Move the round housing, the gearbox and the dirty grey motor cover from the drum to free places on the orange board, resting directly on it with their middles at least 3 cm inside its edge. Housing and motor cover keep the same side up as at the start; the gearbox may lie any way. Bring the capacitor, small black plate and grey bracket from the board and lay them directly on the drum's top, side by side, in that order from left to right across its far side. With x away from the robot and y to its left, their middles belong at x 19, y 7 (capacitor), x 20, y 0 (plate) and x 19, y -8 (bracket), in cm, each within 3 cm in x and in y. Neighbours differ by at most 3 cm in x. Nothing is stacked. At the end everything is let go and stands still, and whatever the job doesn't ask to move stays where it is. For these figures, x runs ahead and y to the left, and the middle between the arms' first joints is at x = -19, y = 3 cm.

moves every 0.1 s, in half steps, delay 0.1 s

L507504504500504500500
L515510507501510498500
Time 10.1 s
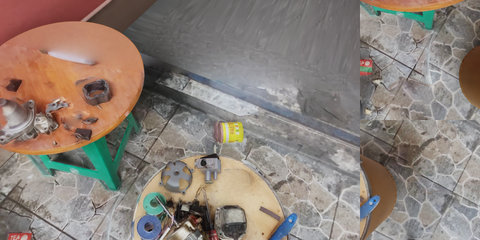C556 R589607297500589545600500501098 L411606294500588547600498503098

L532522517501522498500
L549534525501534496500
L567540533504546493500
L571540539507552492500
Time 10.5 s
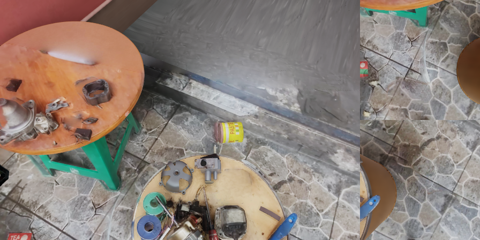C556 R589607297500589545600500501098 L415610296505589545600497495098

L574538542509558492500
L574538544511560491500
L574538544510560491500
L574538542510560491500
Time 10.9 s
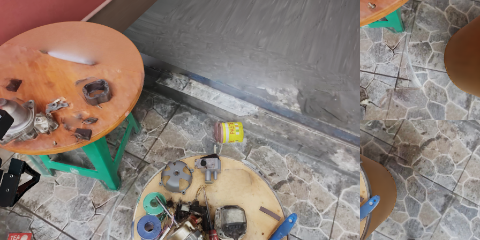C556 R589607297500589545600500501098 L425617300520588543595493469098

L575536540510562491500
L574538536510562491500
L573536533510562489500
L574536531508562488500
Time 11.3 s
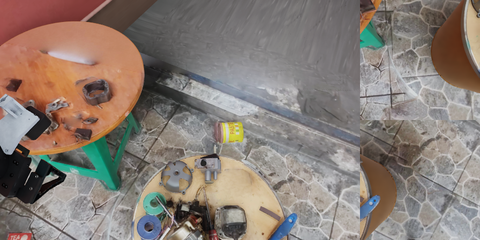C556 R589607297500589545600500501098 L434624306534587537583491444098

L575536529508562488500
L575536529508562488500
L575530529511562487500
L573524529511562487500
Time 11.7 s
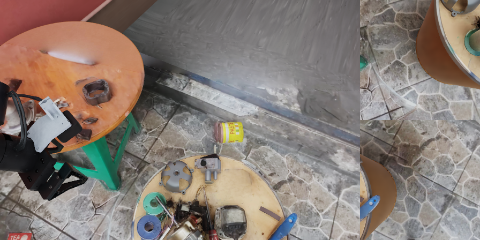C556 R589607297500589545600500501098 L444632311546585525564488424098

L574520531511562485500
L573520529511562485500
L575524523509562486500
L575526517505562485500
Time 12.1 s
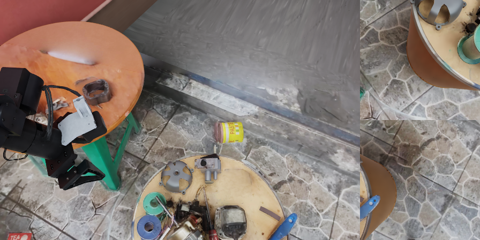C556 R589607297500589545600500501098 L453638317554583514539490409098

L575528515503562486500
L574530512501562485500
L573532508501562485500
L575534504499562485500
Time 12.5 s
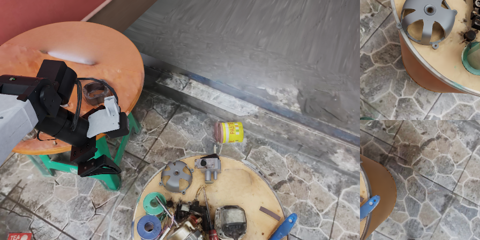C556 R589607297500589545600500501098 L463644324559581501511493401098

L573534502501560485500
L571534501503558484500
L551520488499542485500
L546518484501536485500
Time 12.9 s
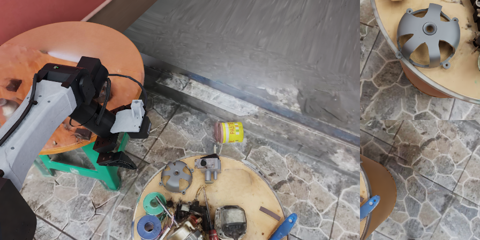C556 R589607297500589545600500501098 L474652329560579488483498402098

L539516484501530485500
L543518491503530484500
L538516487500524487500
L532518479492516491500
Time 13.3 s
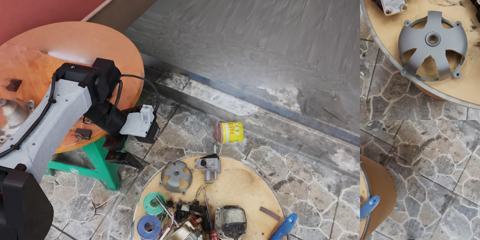C556 R589607297500589545600500501098 L478655330561578484469505405098

L525514475487510494500
L525514475485506495500
L523514476485504495500
L523516474484504497500
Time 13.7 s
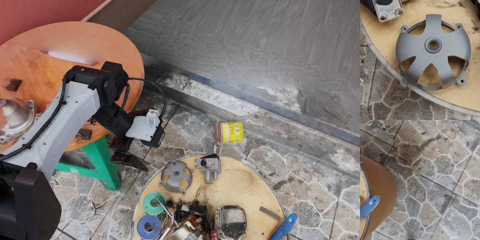C556 R589607297500589545600500501098 L481658330560578481464505407098

L521514475484504497500
L521518475482502496500
L518516479482502496500
L515508480484502497500
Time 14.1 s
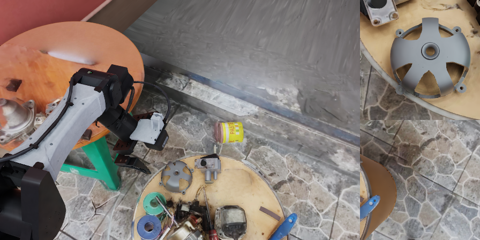C556 R589607297500589545600500501098 L483660329559578479463503407098

L513502481486500497500
L511500479487500496500
L512500477487500496500
L510500478487500496500
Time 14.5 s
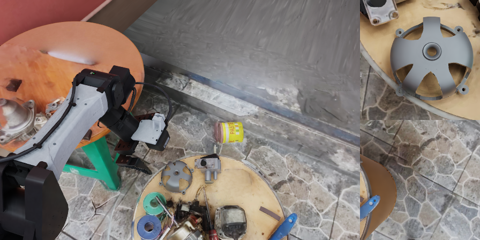C556 R589607297500589545600500501098 L483661329559578478462503407098

L510500478487500496500
L511498479487500496500
L511498479487500496500
L517502476486498497500
L524506472484496497500
L529510470484496497500
L531506470486494497500
L532498475489494496500
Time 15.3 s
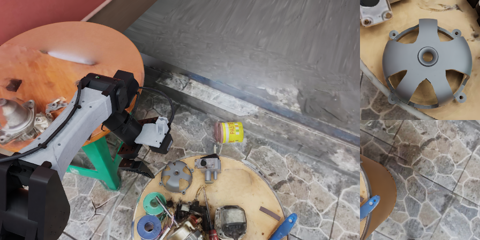C556 R589607297500589545600500501098 L485664327559578476464499407098

L528490480491494495500
L527482482494494494500
L525482481496494494500
L528482480496494494500
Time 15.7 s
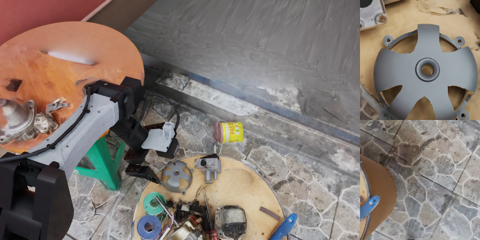C556 R589607297500589545600500501098 L488668326558578475466496406098

L530482481496494492500
L532482481496494492500
L527480482496496492500
L527482484496496492500
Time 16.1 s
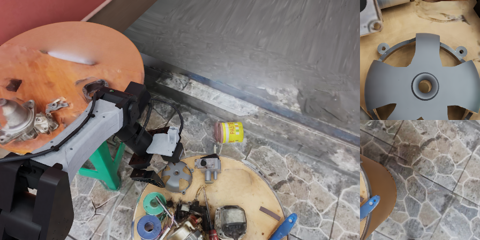C556 R589607297500589545600500501098 L490670324558578476468495405098

L527482484496498492500
L527486482496498492500
L527486482496498492500
L521484482496498494500
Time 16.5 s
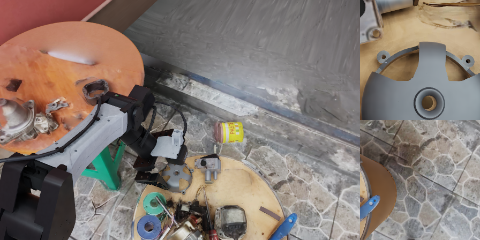C556 R589607297500589545600500501098 L493672323559578477469495405098

L520480484496498492500
L520480486496500492500
L520484484496500492500
L521486482496500492500
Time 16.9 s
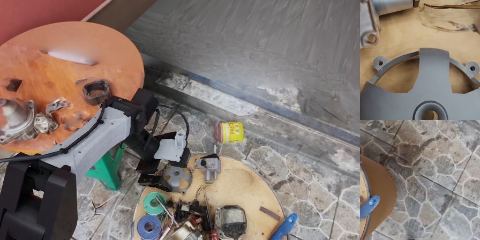C556 R589607297500589545600500501098 L494674323559578478470495405098

L519488481496500494500
L517484482496500494500
L513478486496500494500
L511478485494500494500
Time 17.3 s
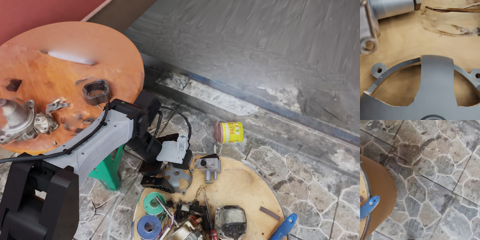C556 R589607297500589545600500501098 L495676323559578478470496405098

L510478484494500494500
L510478484494500494500
L510478484494500494500
L510478484494500494500
L510478484494502494500
L510478484496502494500
L506480487
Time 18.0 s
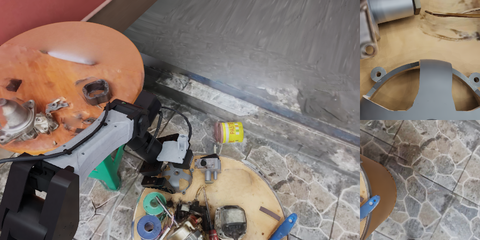C556 R589607297500589545600500501098 L496675322560577477471495405098

L504482489
L503484491
L503484491
L503484491
L503486491496500499460
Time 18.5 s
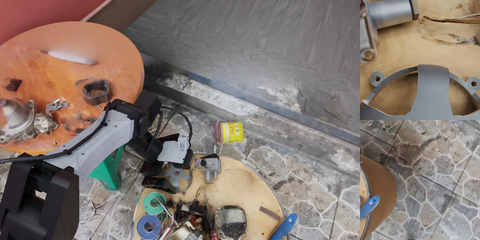C556 R589607297500589545600500501098 L496675322561576477470495405098

L503484491496500499460
L503486491499500497460
L503486491499502497460
L503484492499502497460
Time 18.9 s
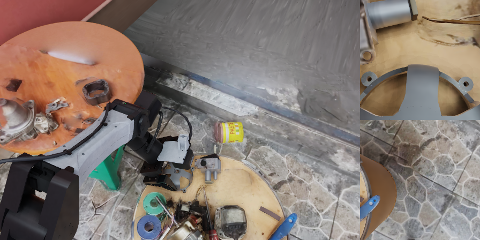C556 R589607297500589545600500501098 L496675322561576477471494405082

L504484493
L504484493
L503484492
L504484493
L504484493
L503484492
L502484494
L503484492
L491466503500500500490
L479448512
L478408514
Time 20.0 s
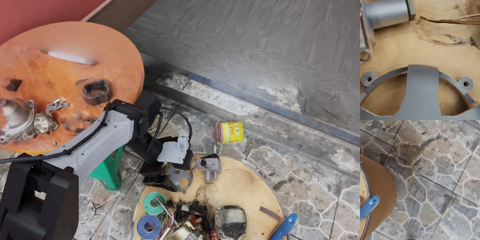C556 R589607297500589545600500501098 L496674321560576476471494405082

L481380513503498499490
L463378509500482500490
L449382502497470501490
L437394504495456503490
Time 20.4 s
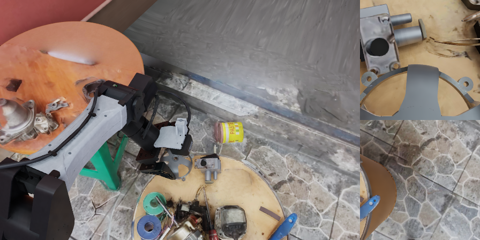C556 R589607297500589545600500501098 L495659324562576480473497404082

L435410512497450503490
L437428517497446503490
L441440524499444504490
L441438531501442504490
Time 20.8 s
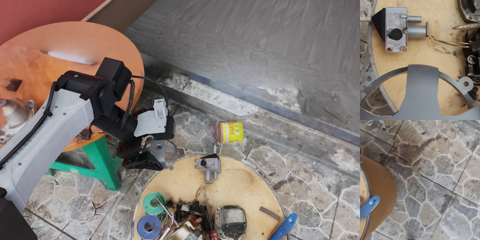C556 R589607297500589545600500501098 L486645324565576493496494400082

L442434535503442503490
L437434536503440503490
L433438535503440503490
L428446537503440503490
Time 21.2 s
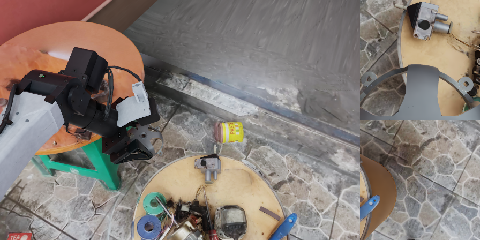C556 R589607297500589545600500501098 L478635327563577510523494403082

L424454538505440504490
L419462540505440504490
L414468541507440504490
L411472544507440504490
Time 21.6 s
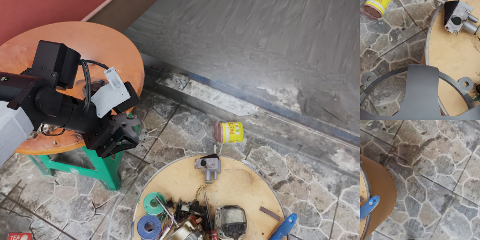C556 R589607297500589545600500501098 L467630330557578526549493413082

L409476545509440505490
L406476546509440505490
L404476546511440506490
L404474546511440506490
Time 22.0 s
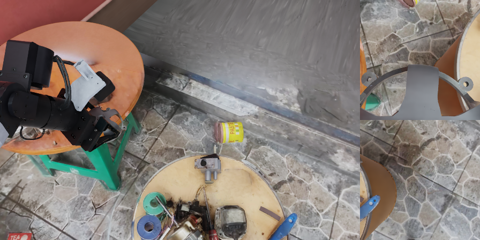C556 R589607297500589545600500501098 L455628333547579540571493430082

L402474545513440506490
L405474544513440506490
L408474541513444506490
L425474536513454506490
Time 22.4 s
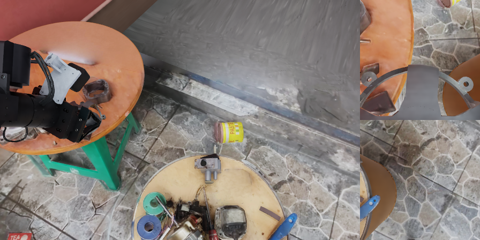C556 R589607297500589545600500501098 L443627337533580550587495451082

L434474533513460506490
L441474531513466506490
L444472528513470504490
L447472526513472504490
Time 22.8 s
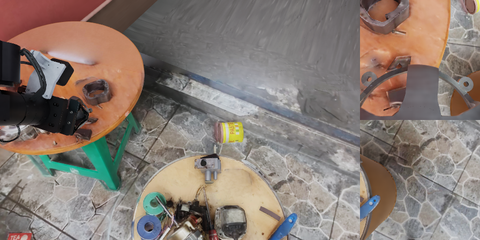C556 R589607297500589545600500501098 L436627340523580555594496467082

L451472526513476506490
L463472523513482506490
L464470524513484506490
L462470525515482507490
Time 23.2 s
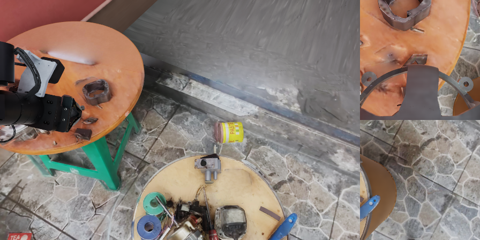C556 R589607297500589545600500501098 L432627340518581556597496474082

L459468526515480507490
L461468527515482507490
L466468526515486505490
L470468526515488505490
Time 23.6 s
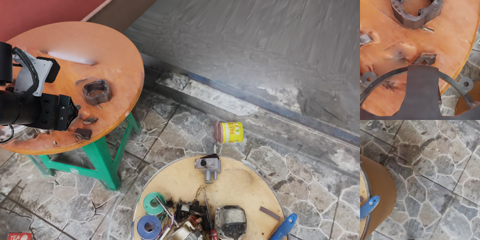C556 R589607297500589545600500501098 L429627341515581557598496479082

L475466525515490505490
L477468524515492507490
L477468524515494507490
L479468525515494507490
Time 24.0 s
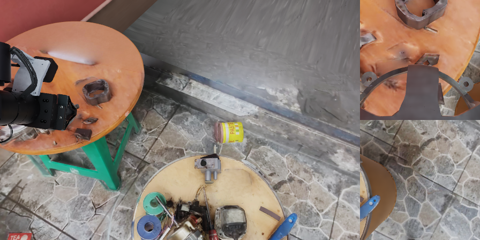C556 R589607297500589545600500501098 L429627341514581557598496481082

L479468525515494507490
L479468525515494507490
L479468525515494507490
L479466525515494505490
L482472523513494504490
L486480516509496503490
L490488509506498502490
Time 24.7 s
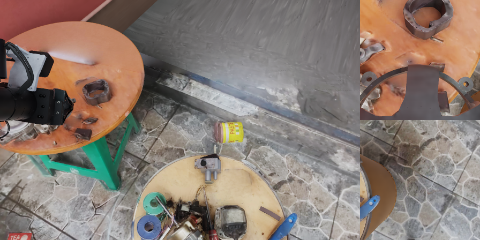C556 R589607297500589545600500501098 L427624343513579560598498482082

L493490508506498502490
L493490508506498502490
L493490508506498502490
L493490508
L493490508
L494492506
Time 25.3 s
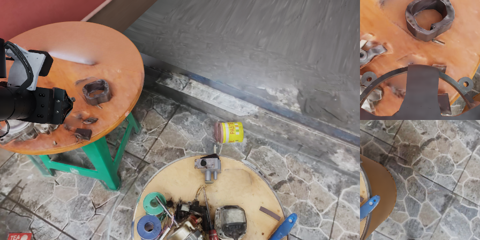C556 R589607297500589545600500501098 L427624343512578561598498482082

L494492506
L494492504
L494492504
L494492504
L494494504
L494492504
L494494504
L497494503
L497494503
L485494527504496501490
L475494551506492500490
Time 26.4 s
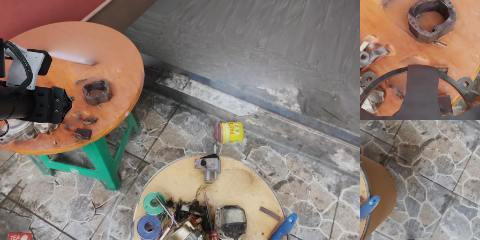C556 R589607297500589545600500501098 L427623344512578562599499483082

L464498576508488501490
L460516588506486500490
L459526590504486499490
L470522564503490499490
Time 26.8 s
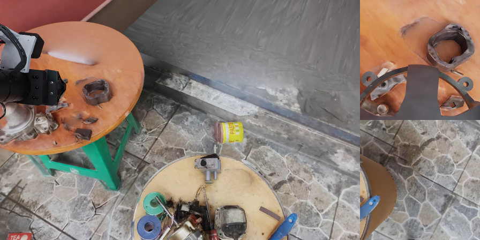C556 R589607297500589545600500501098 L421621356508574567599500489082

L470518564504490499490
L468516569504488499490
L462518587507486498490
L469528566503488499490
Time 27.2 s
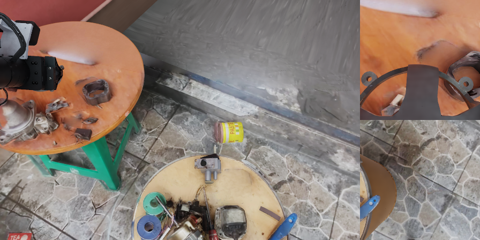C556 R589607297500589545600500501098 L417621365505571570600500493082

L469540561501488498490
L467542565503488499490
L462542580507486498490
L469544561503488499490
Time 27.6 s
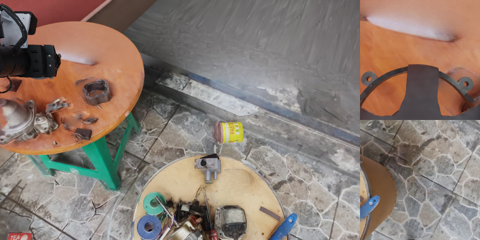C556 R589607297500589545600500501098 L412623375502569573600500498082

L470556557503488499490
L472562558504488499490
L470566570507486498490
L470582570507484498490
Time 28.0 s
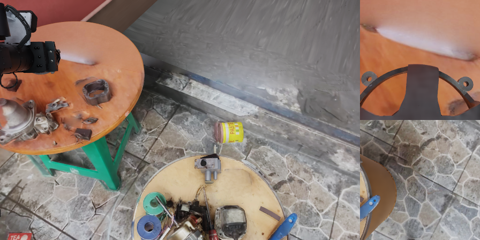C556 R589607297500589545600500501098 L408630385498566575600499504082

L474590565507484498490
L480588552507484498490
L487560540507488498490
L489554532506490500490
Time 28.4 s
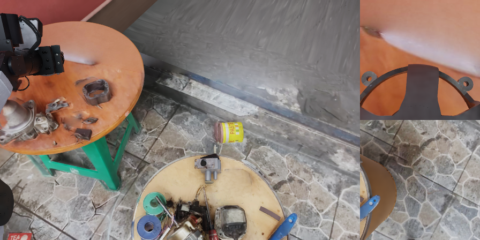C556 R589607297500589545600500501098 L405640392494564576600498510082

L493556527504492499490
L496566524502494501490
L497578520
L501578517496496499490
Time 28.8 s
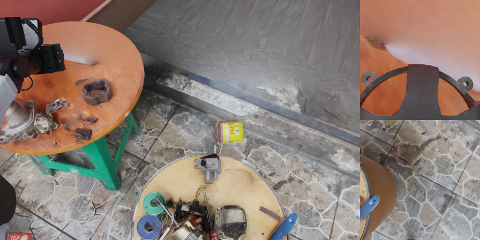C556 R589607297500589545600500501098 L404641396491560579599497513082

L502566513
L503560509
L504558508
L504562508
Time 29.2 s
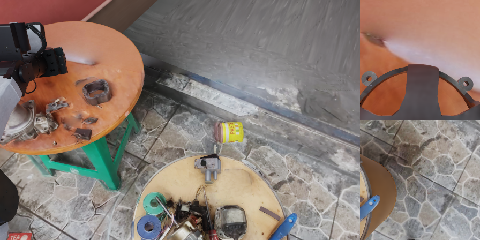C556 R589607297500589545600500501098 L403645397491560579599497514082

L502566507
L504564508
L505562504494498500490
L503558503494498500490
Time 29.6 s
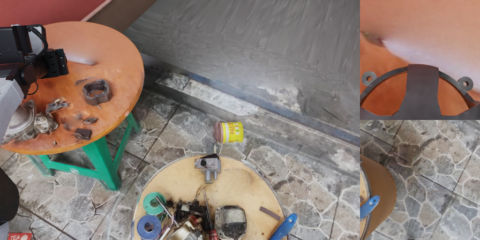C556 R589607297500589545600500501098 L403647398491559580599497514082

L504554501494498500490
L503546503
L506548502
L504546501494500500490
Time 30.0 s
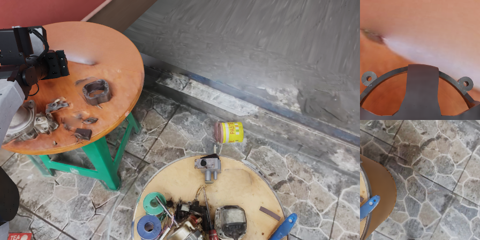C556 R589607297500589545600500501098 L403648398490560580599497514082

L504548501494500500490
L504548501494500500490
L506548502494500500490
L506548502494500500490
L506548500494500500490
L506548500494500500490
L506548500494500500490
L506544502494500500490
L506540502
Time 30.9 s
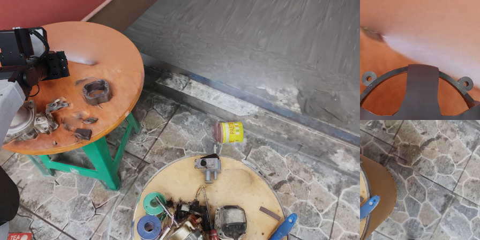C556 R589607297500589545600500501098 L403649398490560580599497514082

L506540502
L506540502
L506540502
L506540502
L504540501
L502538501
L502530501
